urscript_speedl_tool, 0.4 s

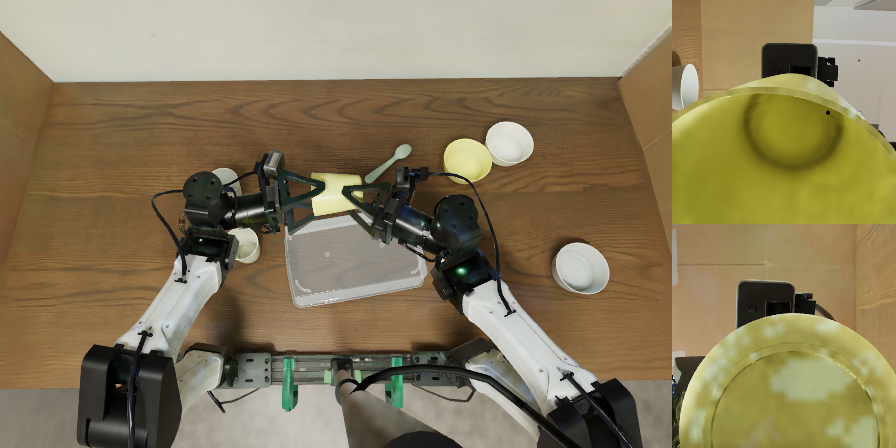R 25 620 252, -89 8 44, 8 100 -2, 62. L -29 619 253, 98 3 18, 2 -100 5, 92. Camera 910, 0 95 32, 100 0 0

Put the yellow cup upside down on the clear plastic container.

speedl(in_tool([0.000, 0.011, -0.016, -0.21, 0.01, -0.10]), a=5) # right
rq_move(196) # right
speedl(in_tool([0.013, -0.024, -0.105, 0.37, 0.00, 0.05]), a=5) # left
rq_move(0) # left
